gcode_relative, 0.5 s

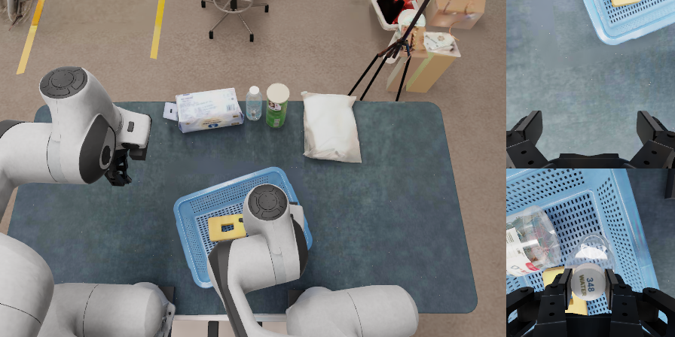R 195 -74 181, 0 0 -100, -100 -2 0, 29. L 330 240 322, -2 0 -100, -100 3 2, 85. Camera 34 -44 1120, 34 -1 -94, 2 -100 2

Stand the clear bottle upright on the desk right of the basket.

T1 G91 G1 X0.4 Y-0.6 Z47.8 A0.0 B0.0 C0.0 S0.0
